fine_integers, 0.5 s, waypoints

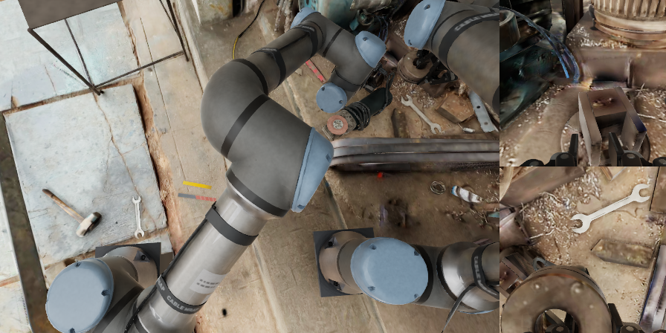R 470 -520 248, -1 0 -100, -98 -17 1, 33. L 582 -444 108, 58 -62 -53, -72 -69 0, 31. Camera 78 -3 909, 24 -5 -97, -7 -100 4
46985,-51953,24798,24014,-20171,-62,3334,58220,-44405,10820,22563,-9647,12496,3102

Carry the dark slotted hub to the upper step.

46996,-51955,24808,24015,-20168,-49,33,58903,-45050,10144,22577,-9636,12502,0
